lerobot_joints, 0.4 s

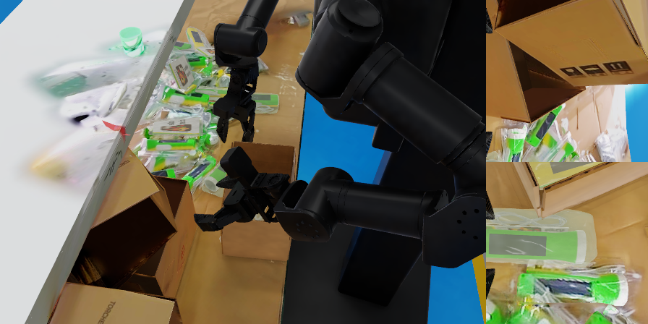R joints -59 -30 103 -105 -61 58 -13, 283 -49 102, 9 19 -98, 98 -19 5, 53. L joints 70 23 13 -140 20 12 2, 239 277 256, 81 -13 -58, -16 -99 0, 95. Camera -46 796 1082, 21 -61 -76, -94 -33 0
{"right_j1.pos": -59.5, "right_j2.pos": -30.3, "right_j3.pos": 102.7, "right_j4.pos": -105.4, "right_j5.pos": -60.7, "right_j6.pos": 58.1, "right_j7.pos": -13.1, "right_grip.pos": 56, "left_j1.pos": 69.6, "left_j2.pos": 22.9, "left_j3.pos": 12.9, "left_j4.pos": -140.4, "left_j5.pos": 20.5, "left_j6.pos": 12.3, "left_j7.pos": 1.9, "left_grip.pos": 100}

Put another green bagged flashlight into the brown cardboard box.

{"right_j1.pos": -56.9, "right_j2.pos": -28.8, "right_j3.pos": 102.0, "right_j4.pos": -102.2, "right_j5.pos": -57.0, "right_j6.pos": 57.4, "right_j7.pos": -11.0, "right_grip.pos": 56, "left_j1.pos": 69.6, "left_j2.pos": 22.9, "left_j3.pos": 12.9, "left_j4.pos": -140.4, "left_j5.pos": 20.5, "left_j6.pos": 12.3, "left_j7.pos": 1.9, "left_grip.pos": 100}
